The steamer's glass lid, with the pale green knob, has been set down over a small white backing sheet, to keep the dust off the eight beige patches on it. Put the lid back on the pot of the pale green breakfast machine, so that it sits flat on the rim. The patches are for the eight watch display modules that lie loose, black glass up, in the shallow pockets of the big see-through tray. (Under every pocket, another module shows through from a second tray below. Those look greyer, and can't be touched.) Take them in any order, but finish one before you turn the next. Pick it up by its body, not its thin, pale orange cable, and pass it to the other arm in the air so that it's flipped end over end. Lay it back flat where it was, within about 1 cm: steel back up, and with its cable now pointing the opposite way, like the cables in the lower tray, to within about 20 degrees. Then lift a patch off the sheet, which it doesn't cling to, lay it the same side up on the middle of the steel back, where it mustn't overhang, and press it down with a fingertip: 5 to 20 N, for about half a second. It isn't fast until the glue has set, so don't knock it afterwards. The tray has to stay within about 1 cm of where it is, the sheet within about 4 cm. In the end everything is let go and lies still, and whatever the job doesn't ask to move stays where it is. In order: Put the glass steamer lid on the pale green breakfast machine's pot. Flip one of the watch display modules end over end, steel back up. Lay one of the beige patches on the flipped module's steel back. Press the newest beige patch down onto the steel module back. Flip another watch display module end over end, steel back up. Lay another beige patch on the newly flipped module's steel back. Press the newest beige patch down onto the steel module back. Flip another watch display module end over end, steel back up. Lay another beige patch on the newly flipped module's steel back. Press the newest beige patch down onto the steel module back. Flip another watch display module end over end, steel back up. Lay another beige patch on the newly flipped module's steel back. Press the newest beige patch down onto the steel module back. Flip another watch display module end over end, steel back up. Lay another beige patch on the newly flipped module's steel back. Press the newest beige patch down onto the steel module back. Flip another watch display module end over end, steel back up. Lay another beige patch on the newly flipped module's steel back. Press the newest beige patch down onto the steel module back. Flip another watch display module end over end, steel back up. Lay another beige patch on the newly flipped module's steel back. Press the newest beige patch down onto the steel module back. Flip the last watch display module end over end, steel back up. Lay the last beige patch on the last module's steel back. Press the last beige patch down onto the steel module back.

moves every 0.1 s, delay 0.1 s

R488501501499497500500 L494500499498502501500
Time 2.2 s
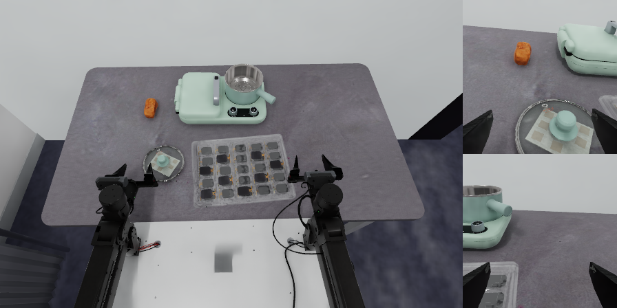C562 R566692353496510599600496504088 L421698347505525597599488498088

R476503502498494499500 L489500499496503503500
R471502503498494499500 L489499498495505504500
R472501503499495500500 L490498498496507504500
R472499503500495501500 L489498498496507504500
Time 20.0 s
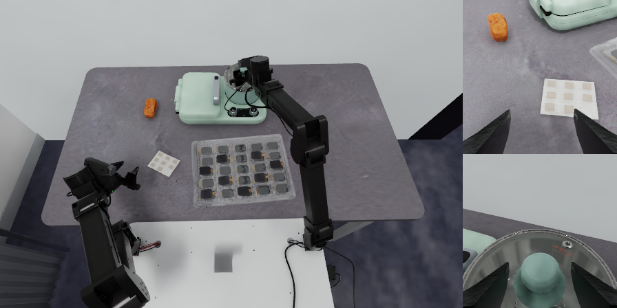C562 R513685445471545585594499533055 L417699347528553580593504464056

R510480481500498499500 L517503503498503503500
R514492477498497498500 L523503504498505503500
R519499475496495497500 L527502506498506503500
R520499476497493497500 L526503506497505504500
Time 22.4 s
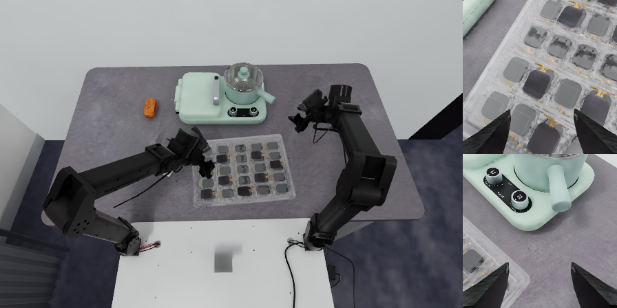C562 R559690393448567553567493574055 L485705358550578539552509415056

R514508470496491499500 L530505503497509504500
R514508470496491499500 L529506502497508504500
R514508470497491499500 L530507501497508504500
R513508470497491499500 L530507501497508504500
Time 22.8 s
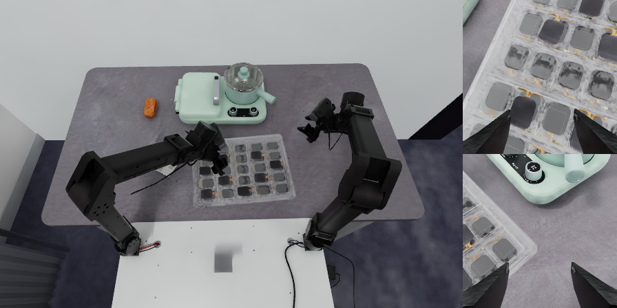C562 R566694384446571545559494580055 L497706360550581530542507410056

R513507470496491499500 L529508501497508504500
R513507470496491499500 L529509501497508504500
R513507470496491499500 L529510500497508504500
R514506471496491499500 L529511499497508504500
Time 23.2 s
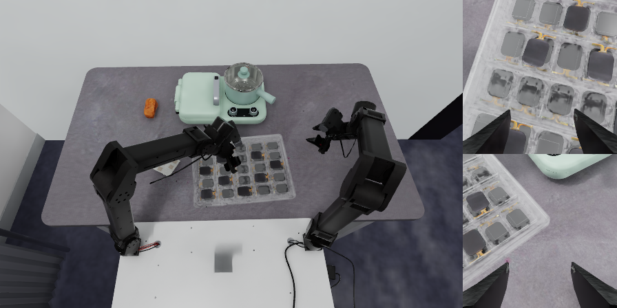C562 R574697374445575537551495586055 L509708362550584522533506406056

R512506473496491500500 L528512499497508504500
R511506474496492500500 L528513499497507504500
R509505477497493499500 L528515498498506504500
R508503479497494499500 L528516497498506504500
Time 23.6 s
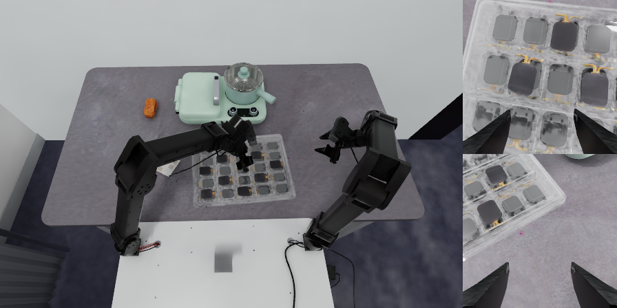C562 R580700367444577530543497590055 L520712362549586516524504403056

R507503481497495500500 L524516498498506503500
R506503482497495501500 L521515498498505503500
R502501488497497501500 L512511498498503502500
R500500489497497501500 L511511497498503502500
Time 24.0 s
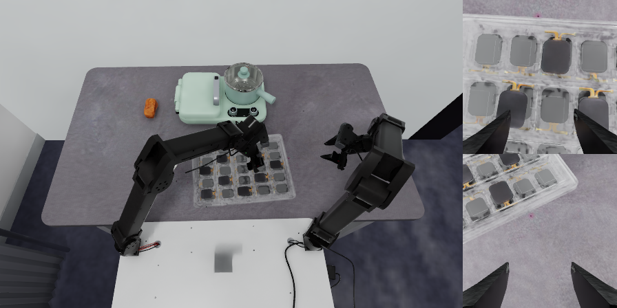C562 R584702362444579526539497592055 L529715362548587511519503402056

R501500488497497501500 L512511498498503502500
R500500489497498501500 L510510498499503502500
R498499493 L508510496499502502500
R496498495 L508509498499502502500
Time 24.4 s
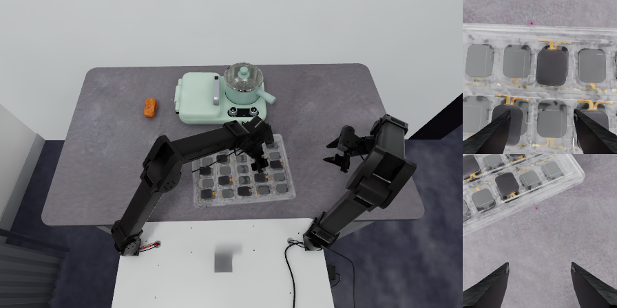C562 R585702360445580524536498593055 L532717362547588509516502401056

R496497495 L508509498499502502500
R496497495498500502500 L504509498499502502500
R496497495498500502500 L505509498
R497498497 L506509498498502502500
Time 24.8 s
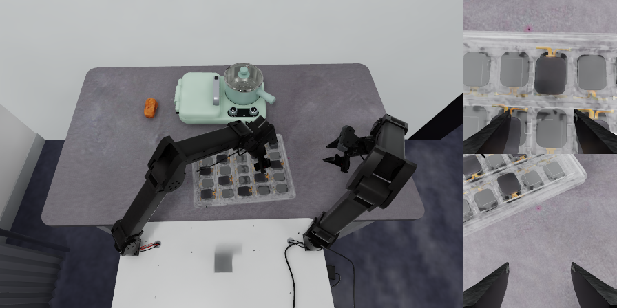C562 R585702359444580522536499593055 L535718363547588508515502401056

R498498498 L507509497498502502500
R499499499 L504509496
L502508497
L500506498
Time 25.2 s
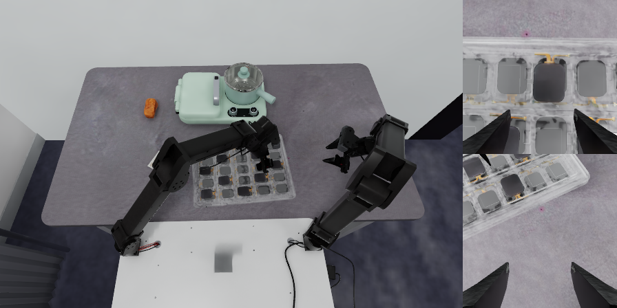C562 R585702359444580522536500593055 L537719362546588507513501401056

L500506498
L500506498
L500506498
L500505498
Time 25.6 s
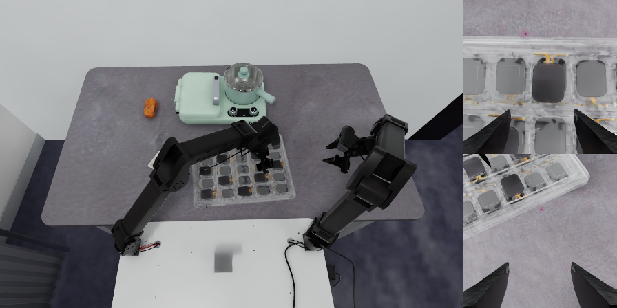C562 R585702359444580522536500593055 L537720362546589506513500401056

L500503499
hold
hold
hold
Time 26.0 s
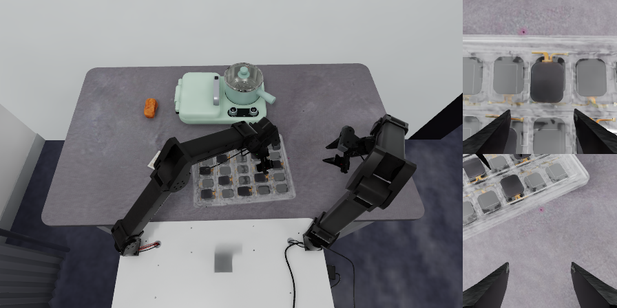C562 R584702359443579522536500593055 L537720362545589506513500401056

hold
L507503499500501500487
L512506498500502500487
L513508497500503500492
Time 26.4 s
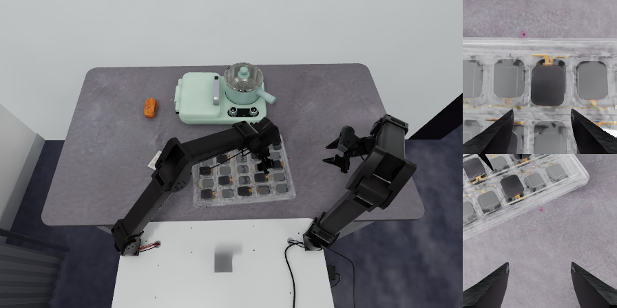C562 R584702359443579522536500593055 L539721362546589506512500401045

L510506497
L506503499
L504503500
L503505501
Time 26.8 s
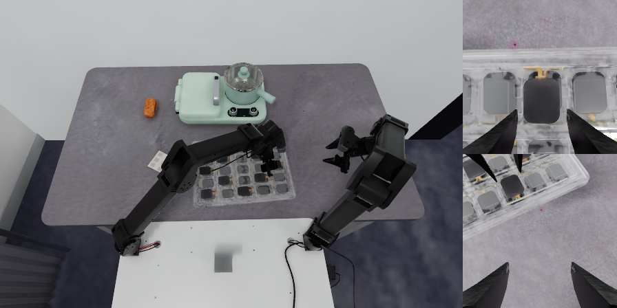C562 R584702359443579522536500593055 L542723361546589505510500400044

L503507501
L503507501500501500500
L504506501
L503503501
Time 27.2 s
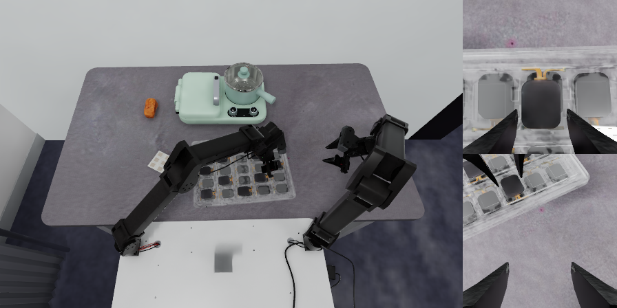C562 R584702359443579522536500593055 L543727361545589504509500400044

L502500501
hold
hold
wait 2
L501500500501500500483
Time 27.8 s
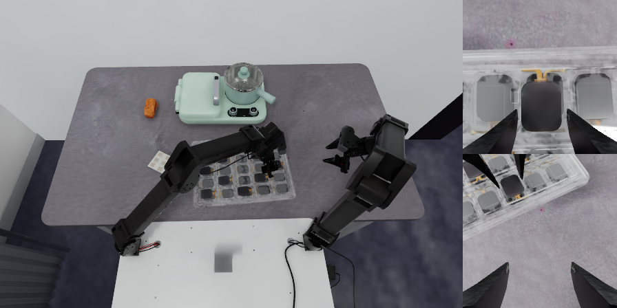C562 R584702359443579522536500593055 L543727361545589504509500400044

L501500500501500500483
L500500501501500500491
L499500501500499500494
L499501501500499500494
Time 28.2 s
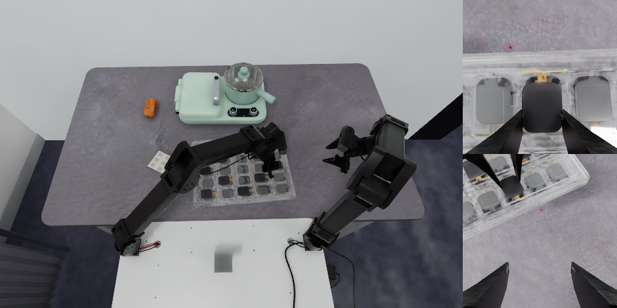C562 R584702359443579522536500593055 L544727361546589504508500400034

L499501501500499500494
R489498501496503505500 L499497501500499500504
R478496501492506510500 L499493501
R470495501490508513500 L496484500495495496500
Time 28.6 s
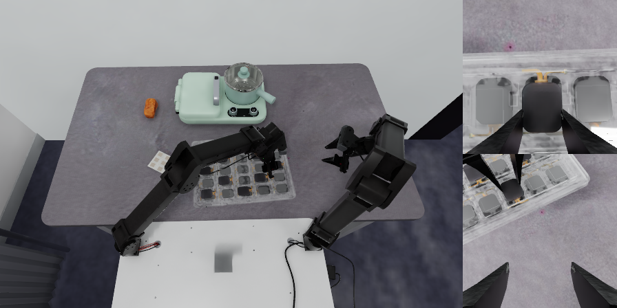C562 R582701359441578521538503593055 L543727361546589504508500400034

R470495501489508514500 L493474500491490491500
R470494502488508513500 L489473501488488486500
R470494502488509513500 L487477502487487484500
R471496501488509513500 L485482500487488484500
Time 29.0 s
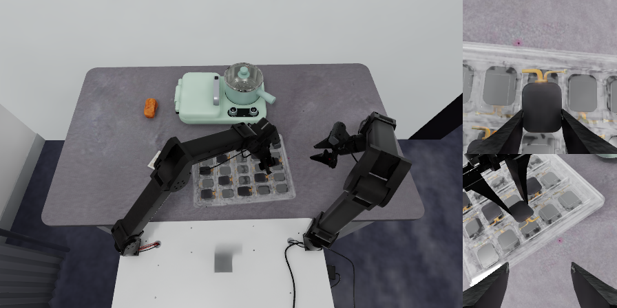C562 R569699359430569517545525586055 L538720361556583500522486403034

R471495502489509513500 L485482500487488485500
R472494503489508513500 L487480500487488484500
R472494504489508513500 L486480500487488484500
R472495504489509513500 L485480500488488484500
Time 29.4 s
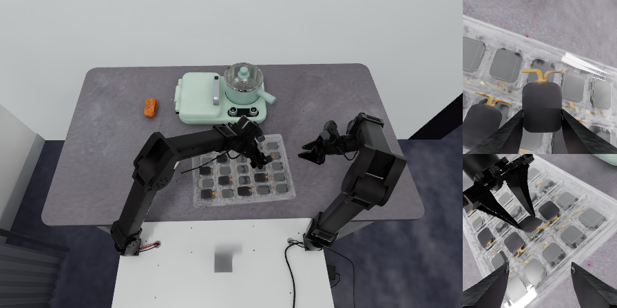C562 R560697359422561515547542577055 L532716360568573498532468411034

R471495504490509513500 L485479501488487484500
R472494504490508512500 L485479501488487484500
R472494505490508512500 L485479502488488484500
R472494505490508513500 L484479502488488484500
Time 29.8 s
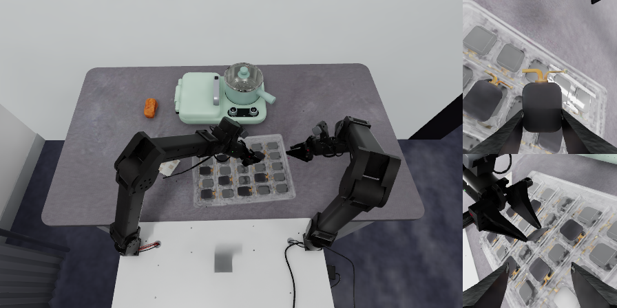C562 R549695359414550515546560565055 L525711360580560501539449423034

R472494505490509513500 L484479502488488485500
R472494505490509513500 L484478501488488485500
R473493507490508512500 L484478501488488484500
R473493508490508512500 L483479502488488484500
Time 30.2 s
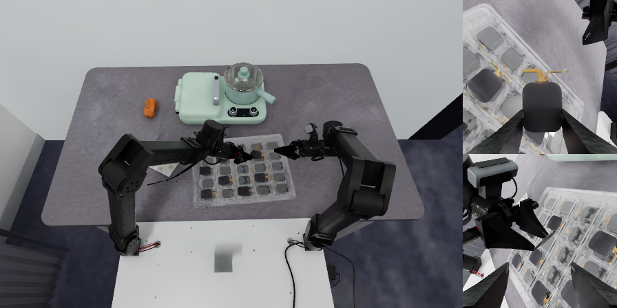C562 R537694359409537518541576550055 L518706360589546507540431439034

R473493508490508512500 L483479502488488484500
R473492509491509513500 L482478502488488484500
R473490509491509513500 L482478502489487485500
R473488510492509513500 L482478502489487485500
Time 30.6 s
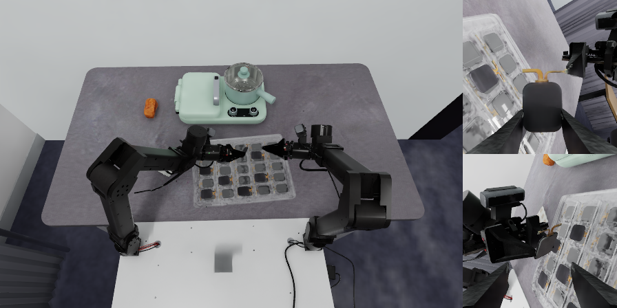C562 R525692359405524522530590532055 L509700359594529517534415460034

R474488511492510512500 L481479503489487485500
R474488512492511512500 L480479504489487485500
R474488511492511513500 L480479504489487485500
R473488510492511513500 L480479503488486485500
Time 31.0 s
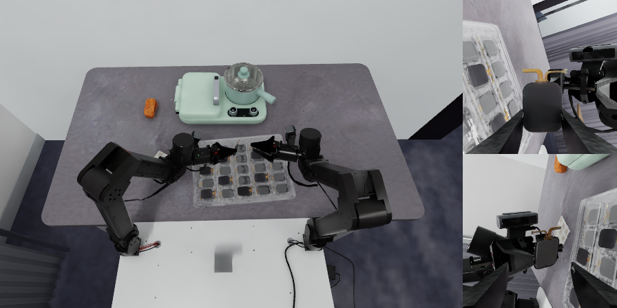C562 R514690360405514528519597516055 L502695359595516528523405479034

R474487510492511514500 L480480503488486485500
R478488510494511512500 L482481503490488486500
R481489508495510511500 L483483504492489488500
R486490507496508509500 L486485503494491490500
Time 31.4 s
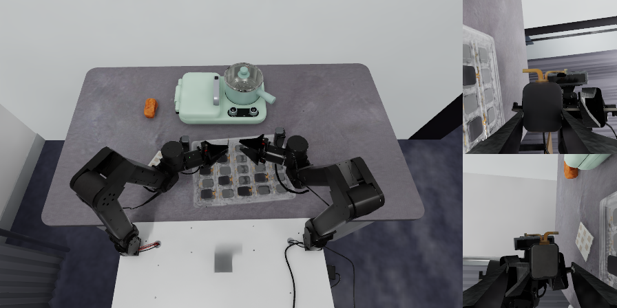C562 R505688361407505536507600502055 L495690359591506541509401495034

R489491507497507508500 L489488502495493492500
R491493507500506505500 L492491502497495494500
R492494507502504503500 L494492502498496496500
R493493507503503502500 L496494501500498498500
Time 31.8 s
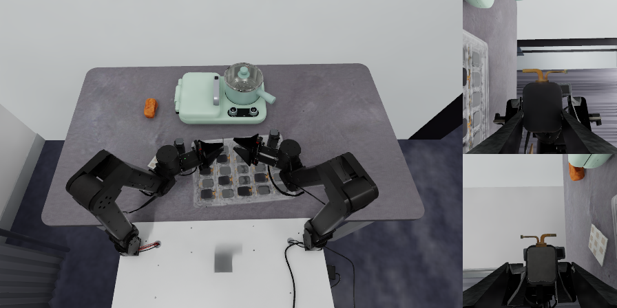C562 R500688362408503539501600497055 L493688359588503547502400501034

R493493507503503501500 L498495501
R494494506503503501500 L498497501
R494496506503502501500 L498497501
R494496506503502501500 L499497500
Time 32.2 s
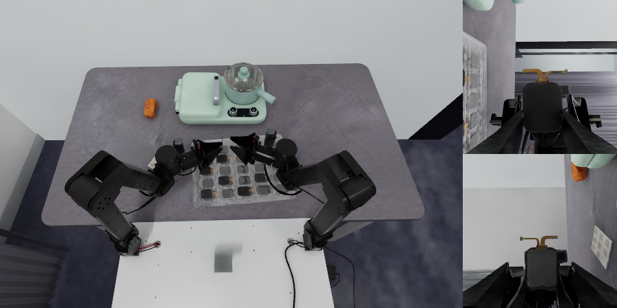C562 R498687362408502540501600497055 L492688360588502547502400501034

R495494506503502501500 L499497500
R497494505503503501500 L500498500
R499495504503503501500
R500496504503503501500
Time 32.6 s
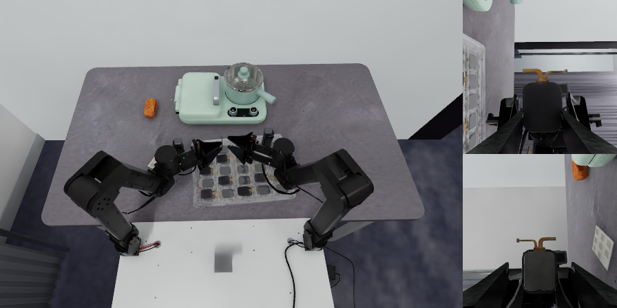C562 R496687363408502540501600497055 L492687360588502547501400501034

R501496504503502501500
R501496504503502501500
R501495504503502501500
R501496503502502501500
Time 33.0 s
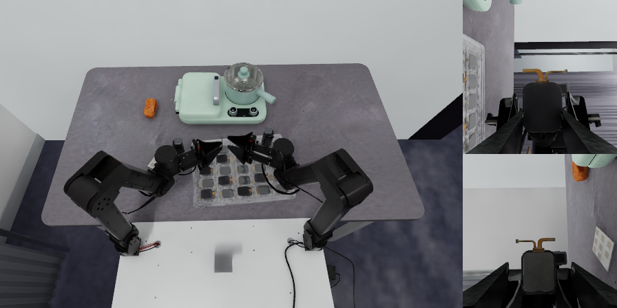C562 R496687363409501540501600498055 L492687360588501547501400501034

R500497502
R500498501
hold
hold
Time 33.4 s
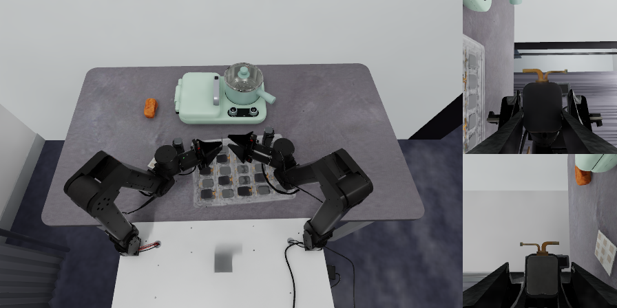C562 R496686364409500541500600499055 L492687360588501547501400501034

hold
R495500499
R492501499
R492502499
R493502499
R496501499
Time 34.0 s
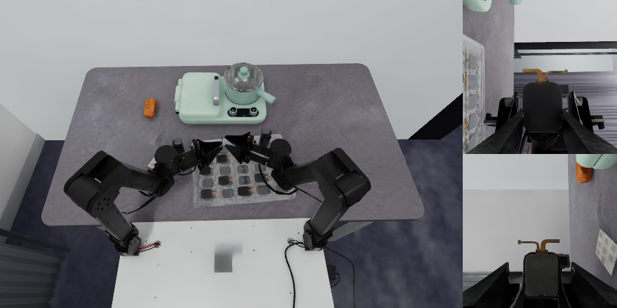C562 R493687363409500541500600499055 L492687360588501547501400501034

R496500501
R494500502
R493501502
R496502501
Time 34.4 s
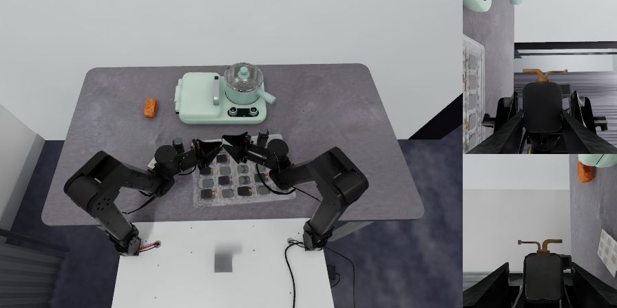C562 R491686363409500541500600500055 L492687360588501547501400501034

R499502500
hold
hold
R500501500500500500472
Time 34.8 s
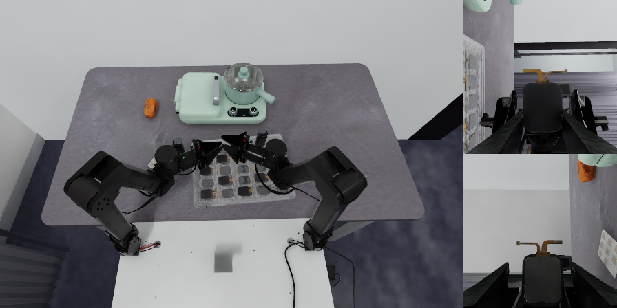C562 R491686363409500541500600500055 L492687360588501547501400501034

R500501500500500500472
R500501500500500500483
R500500500500500500493
R500500500500500500494
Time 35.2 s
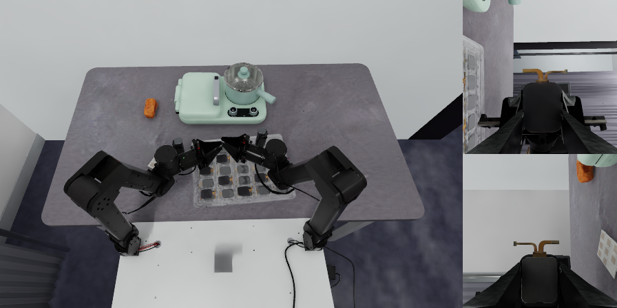C562 R491687363409500542500600499034 L492687360588501547501400500034

R500500500500500500494
R500500500500500500504
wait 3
L500501500499500500514
L500501499499500500512
L500500500500500500508
hold
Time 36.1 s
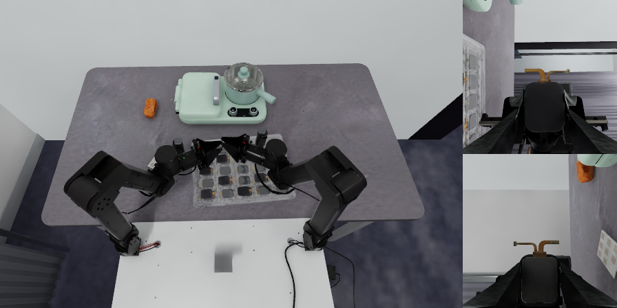C562 R491687363409500542500600499034 L492687360588502547501400501044

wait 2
L488500497
L476501494501500502500
R508504499505495495500 L472506494503502509500
R516508499510490491500 L476513496505505516500
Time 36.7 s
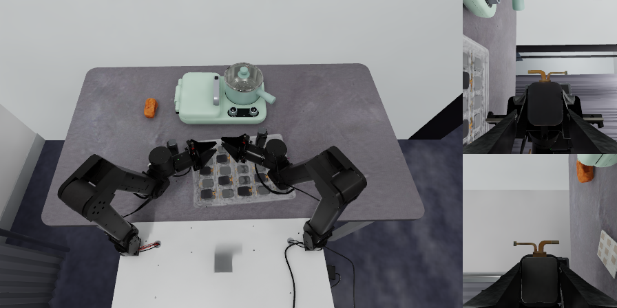C562 R492687364409501541501600501034 L485687359587504549505400499044

R521511498512487488500 L479520497505506521500
R520511496513486487500 L480522498505506522500
R520511495514485487500 L481520499506506522500
R521512495513485487500 L480520499507506522500
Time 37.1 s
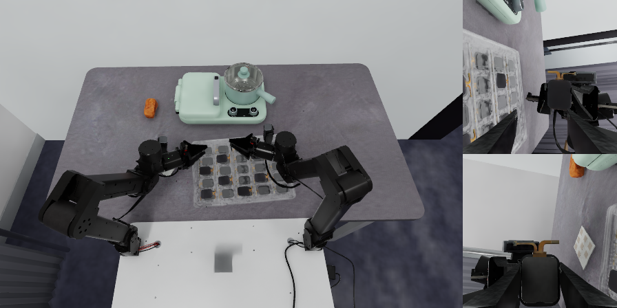C562 R499691364404508528513598516033 L478693359587522545527404494044

R521513495513485488500 L480520498507507522500
R521513495513485488500 L480520498506507522500
R521513495513485487500 L480519499506506522500
R522512494513485487500 L479518499507506522500
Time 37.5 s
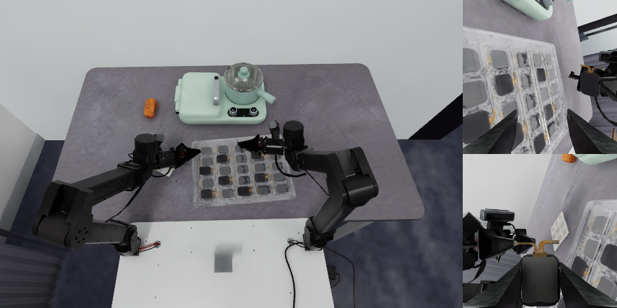C562 R508695364403522512525589539033 L469701358580544540554417484044

R522513493513485488500 L477518500507505523500
R523514491512485488500 L477518501507505523500
R523514491512485489500 L478518501507506522500
R523513492512485488500 L477517501507506522500
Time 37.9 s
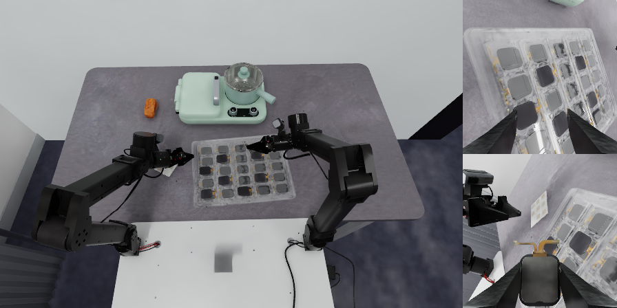C562 R515699364406534502529578556033 L462706358569561539571434476044

R523513492512485488500 L477517501507505522500
R523512492512486488500 L477516502507505522500
R523512493512486488500 L477516503506505522500
R523511494512486488500 L477515503506505521500
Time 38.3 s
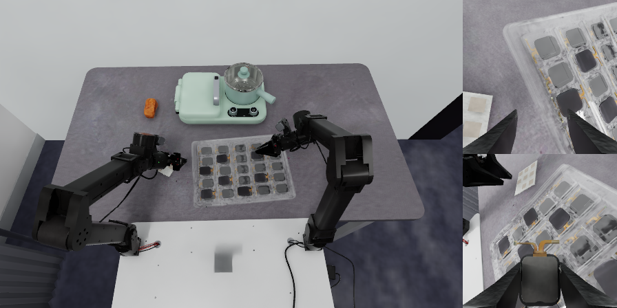C562 R525705363414551492528559576033 L453714358551576540586461465044

R523510495511486489500 L477516502506505521500
R523510495511486489500 L478516502507505522500
R523510495511486489500 L478517501506505522500
R523510495511487488500 L478516501506505522500
